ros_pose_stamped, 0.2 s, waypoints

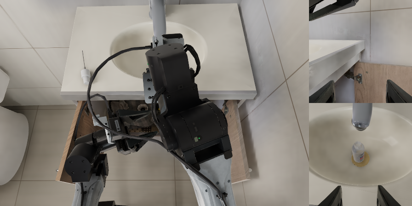R 342 -14 542, 77 14 -62, 18 -98 0, 38. L 244 15 454, 37 -91 20, -93 -38 0, 56. Camera 66 -14 981, 41 3 -91, 8 -100 0
right_pose: {position: {x: 0.3419, y: -0.0142, z: 0.5425}, orientation: {x: -0.896, y: -0.081, z: -0.434, w: 0.041}}
right_gripper: {position: 0.0378}
left_pose: {position: {x: 0.2441, y: 0.0150, z: 0.4544}, orientation: {x: 0.524, y: -0.354, z: 0.644, w: 0.430}}
left_gripper: {position: 0.0557}

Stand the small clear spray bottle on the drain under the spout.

finished: true
